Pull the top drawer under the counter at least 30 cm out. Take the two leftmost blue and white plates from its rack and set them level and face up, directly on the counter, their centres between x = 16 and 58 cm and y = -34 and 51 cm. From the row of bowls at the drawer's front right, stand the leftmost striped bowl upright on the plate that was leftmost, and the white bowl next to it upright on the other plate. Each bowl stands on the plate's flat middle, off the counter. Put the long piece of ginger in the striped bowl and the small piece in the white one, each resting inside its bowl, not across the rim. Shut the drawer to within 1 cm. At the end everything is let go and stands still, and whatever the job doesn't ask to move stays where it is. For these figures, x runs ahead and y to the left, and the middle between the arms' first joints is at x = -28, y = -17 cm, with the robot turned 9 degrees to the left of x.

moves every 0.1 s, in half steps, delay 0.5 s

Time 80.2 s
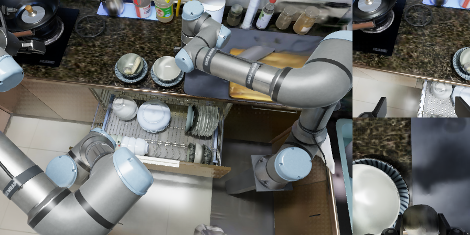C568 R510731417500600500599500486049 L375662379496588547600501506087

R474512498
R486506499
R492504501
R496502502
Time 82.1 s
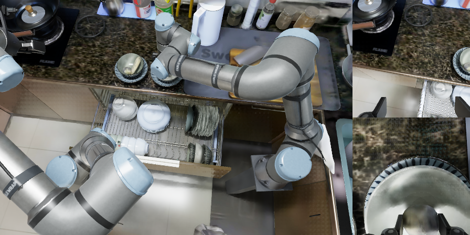C568 R487750421500600500597500477049 L375662379496588547600501506087

R502506500500500500511
R502504500
R502504500
hold
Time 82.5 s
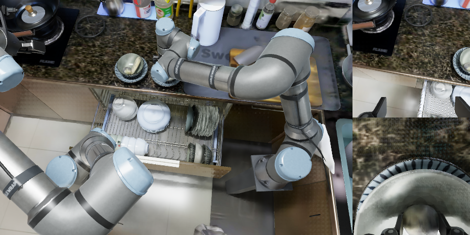C568 R487755422500600500597500477049 L375662379496588547600501506087

hold
hold
hold
hold
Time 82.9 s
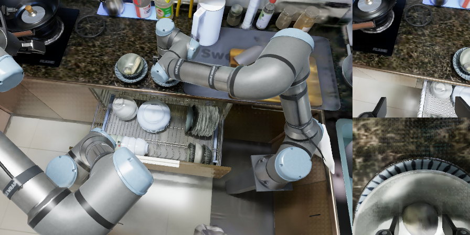C568 R487756422500600500597500477059 L375662379496588547600501506087

hold
R500478500
R500456500
R500420498
R500388496
R512390453508500497500
R524400412516500497500
R538428364524502494500
R551456329529502491500
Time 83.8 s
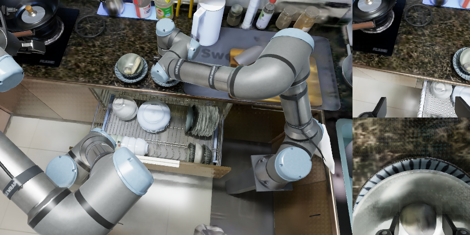C568 R487754421500600500597500477059 L375662379496588547600501506087

R558480306533502491460
R563496294537502491460
R562510288541502490460
R564520286543502490490
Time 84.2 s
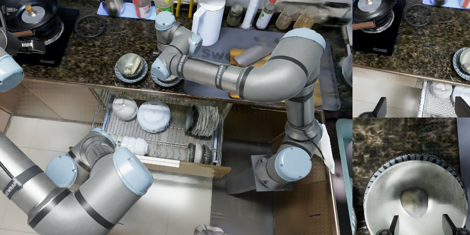C568 R489741415501600503597499477059 L375662379496588547600501506087

R562530286545502490460
R562536286547502490464
R560542286549502490478
R560544286551502490481
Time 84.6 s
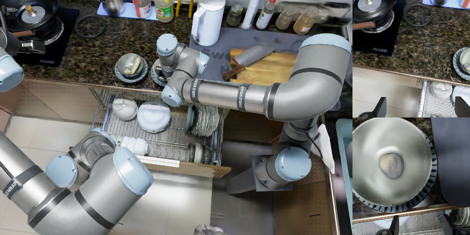C568 R496739391506598517597498476050 L375662379496588547600501506087

R558546288551502490486
R558546288553502489500
R556548290551502490500
R554552293551502490500
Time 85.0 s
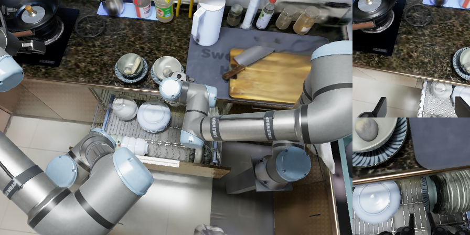C568 R502743368511594533597498475016 L375662379496588547600501506087

R551560299547502490500
R547568305545502490500
R542578316539502491500
R537586322536500493500
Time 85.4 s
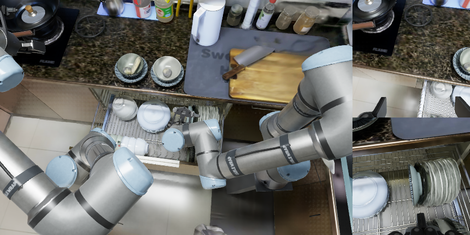C568 R510749339517583553596498473000 L375662379496588547600501506087

R531600343532500493500
R526612359528500494500
R521624400520500496500
R516634434514500497500
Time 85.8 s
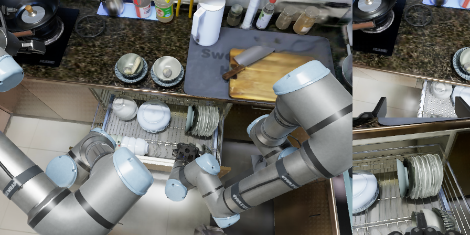C568 R515756318521572567596499472000 L375662379496588547600501506087

R512634477508500499500
R509628507
R507600532
R508572545
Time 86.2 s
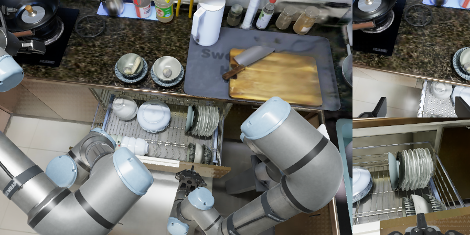C568 R519769297523560576596499472000 L375662379496588547600501506087

R505542540
R505522530
R502510518
R501504508
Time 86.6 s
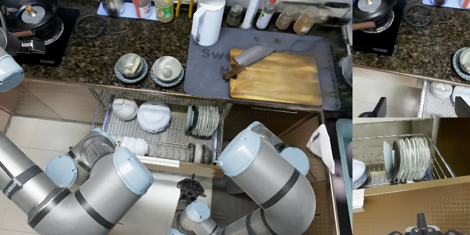C568 R520785294523558578596500472000 L375662379496588547600501506087

R500502504
hold
hold
hold
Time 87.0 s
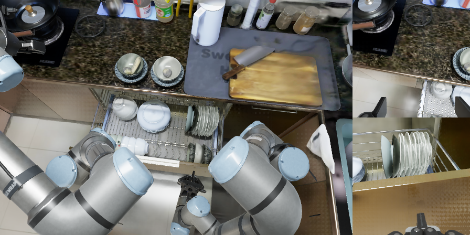C568 R521790298523557578596500471000 L375662379496588547600501506087

R499500512
R502500522
R504500544
R505500562
R510498591
R500500500
R500500500
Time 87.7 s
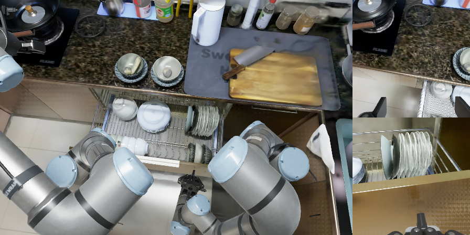C568 R521791300523557578596500472000 L375662379496588547600501506087

R499500506
R499500506
R500500504
hold
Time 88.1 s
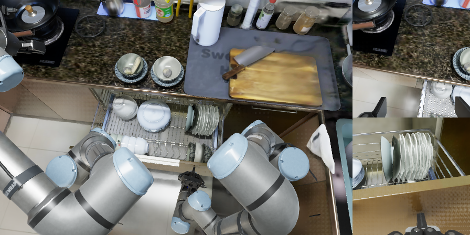C568 R522791302524557578596500471000 L375662379496588547600501506087

hold
hold
R500500502
R501500506
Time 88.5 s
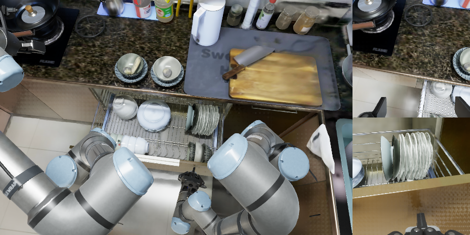C568 R522791303523557578596500472000 L375662379496588547600501506087

R501500510
R501498516
R502498524
R503498532
R504498550
R506498564
R510498588
R511498607
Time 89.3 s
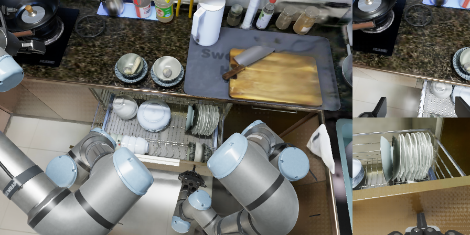C568 R522791304523557578596500472000 L375662379496588547600501506087

R511498609
R511498607
R514498617
R515500629
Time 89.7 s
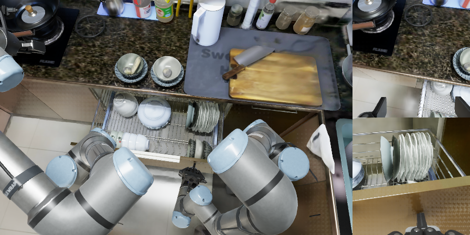C568 R523791310523558578596500471000 L375662379496588547600501506087

R517498647
R520498659
R520498667
R523498671
